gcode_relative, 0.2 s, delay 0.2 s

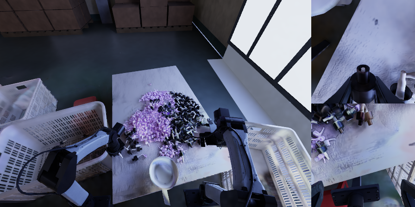R 210 -359 209, 11 -4 -99, -11 -99 3, 98. L 262 185 39, -2 2 -100, 67 -74 -3, 28. Camera -53 -54 856, 67 -3 -75, -6 -100 -2

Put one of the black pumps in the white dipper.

T1 G91 G1 X-0.4 Y0.2 Z0.2 A-0.1 B-0.1 C-0.2 S98.2
T2 G91 G1 X-4.3 Y-9.6 Z10.4 A-0.1 B0.0 C-0.2 S0.0
